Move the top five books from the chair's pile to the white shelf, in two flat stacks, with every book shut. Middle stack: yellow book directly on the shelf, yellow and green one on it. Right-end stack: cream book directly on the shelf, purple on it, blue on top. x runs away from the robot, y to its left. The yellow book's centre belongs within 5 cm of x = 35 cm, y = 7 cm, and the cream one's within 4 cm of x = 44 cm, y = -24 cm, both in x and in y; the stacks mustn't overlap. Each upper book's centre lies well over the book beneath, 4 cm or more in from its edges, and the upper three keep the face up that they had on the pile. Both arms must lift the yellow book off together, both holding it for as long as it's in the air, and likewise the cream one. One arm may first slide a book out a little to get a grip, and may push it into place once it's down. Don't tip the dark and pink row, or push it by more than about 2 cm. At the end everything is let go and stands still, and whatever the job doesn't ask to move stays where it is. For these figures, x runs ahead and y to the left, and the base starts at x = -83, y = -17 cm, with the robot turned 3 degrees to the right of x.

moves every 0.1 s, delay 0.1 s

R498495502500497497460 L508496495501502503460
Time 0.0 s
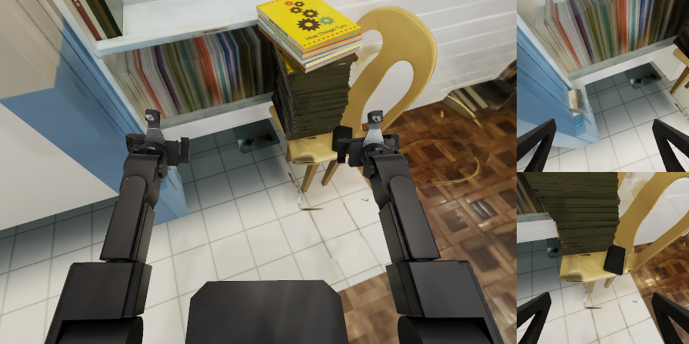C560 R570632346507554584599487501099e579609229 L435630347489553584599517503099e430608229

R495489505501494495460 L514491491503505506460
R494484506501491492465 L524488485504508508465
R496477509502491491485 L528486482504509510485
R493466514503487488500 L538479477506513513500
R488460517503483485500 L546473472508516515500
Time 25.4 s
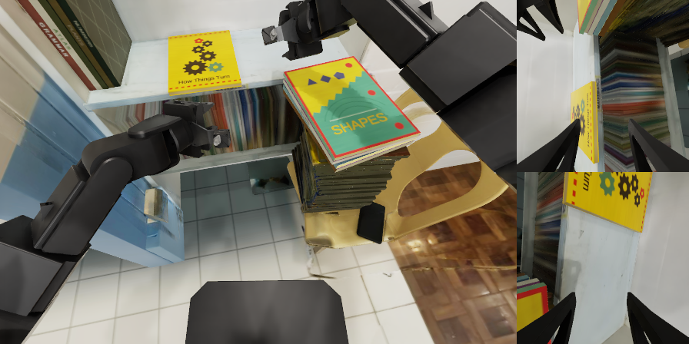C560 R515583393459570559473429565049e583547309 L476593342543540581503589455049e402588250

R556503522498503491500 L570486440508507499500
R548503518498502492500 L568487440507506500500
R535509512498501494500 L567487440506506500500
R529513509499502495500 L566486440506506499500
R518520503499501497500 L562487442506505499500
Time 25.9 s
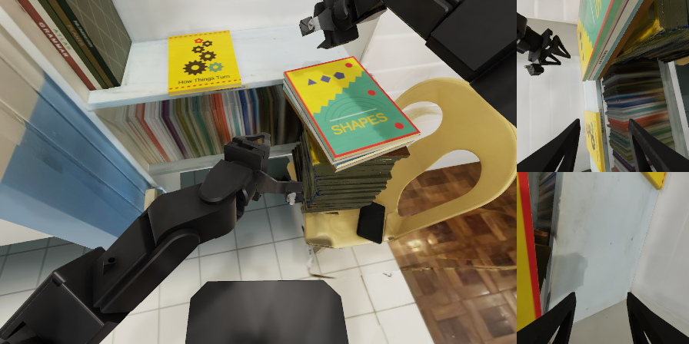C560 R536585403469576557466435568049e586536311 L504591319540532586494594468049e419599247

R512525499 L560489444505505499500
R507526496 L550490452504505499500
R504529493 L540492461503505498500
R502523493 L529494470502504499500
R501513495 L525496474501503499500
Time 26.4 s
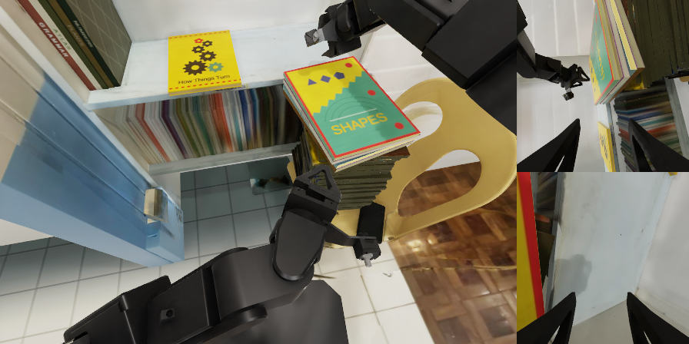C560 R540592404470576558466435568049e586538311 L526587301541524588490597478049e437606245

R500506497 L516497483
R500505497 L509499489498503498500
R500505497 L503498493
R500505497 L502498494
R499505497 L503498494
R498504497 L502498494
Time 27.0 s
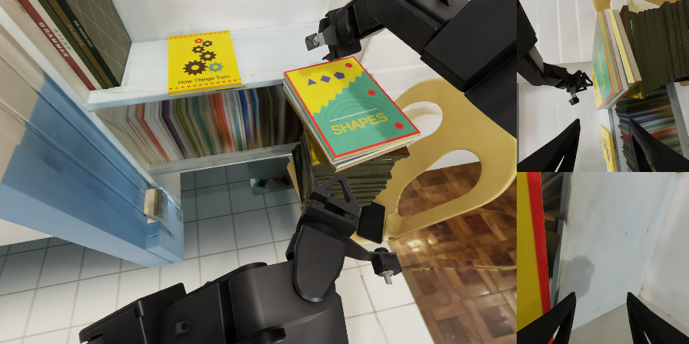C560 R540593404471576558466435568049e586538311 L531587297542523588489597480049e441607244

R498503497 L502497495
R498501498 L501497497
R498499499 L501498498
R498499500 L501499498
L501499498
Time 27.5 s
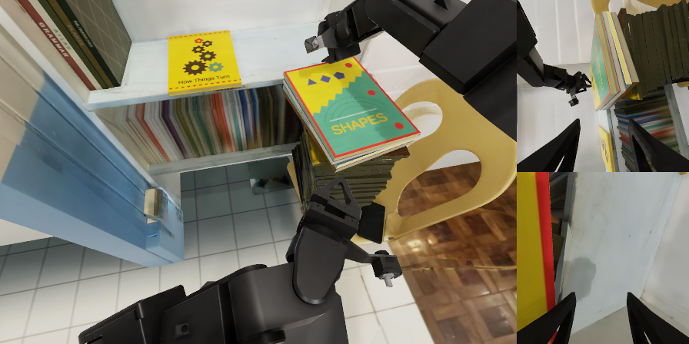C560 R540595403471577557466436568049e586539310 L531587296543524587489597479049e441607243

L501498499
L501498499
L500498500
L500498500
R503500494500503500500
R505500488500506500500
R504503480500503502500
R505507475
R506509471
